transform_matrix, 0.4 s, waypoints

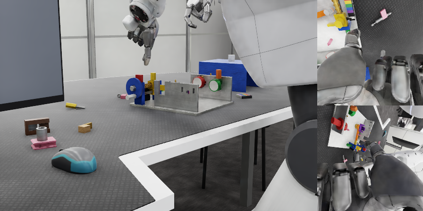R 460 -213 266, -51 41 -75, -86 -15 49, 30, tips -52 -77 196, -49 -115 196, -28 -79 94, -8 -80 88, 11 -86 81. L 570 -27 142, 25 18 -95, 76 -64 8, 77, tips -60 56 193, -61 148 193, -26 85 90, -5 87 85, 13 92 75. Camera -397 926 251, 67 -72 -20, -73 -68 0
right matrix: -0.090 -0.856 -0.509 0.460 -0.897 -0.152 0.414 -0.213 -0.432 0.494 -0.755 0.266; gripper: 0.030; thumb: -0.052 -0.077 0.196; index: -0.049 -0.115 0.196; middle: -0.028 -0.079 0.094; ring: -0.008 -0.080 0.088; little: 0.011 -0.086 0.081
left matrix: 0.598 0.760 0.254 0.570 0.743 -0.645 0.180 -0.027 0.301 0.081 -0.950 0.142; gripper: 0.077; thumb: -0.060 0.056 0.193; index: -0.061 0.148 0.193; middle: -0.026 0.085 0.090; ring: -0.005 0.087 0.085; little: 0.013 0.092 0.075

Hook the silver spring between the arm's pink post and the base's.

right matrix: -0.089 -0.857 -0.508 0.460 -0.897 -0.153 0.415 -0.213 -0.433 0.493 -0.755 0.266; gripper: 0.031
left matrix: 0.647 0.683 0.339 0.573 0.674 -0.720 0.164 -0.047 0.356 0.123 -0.926 0.044; gripper: 0.080
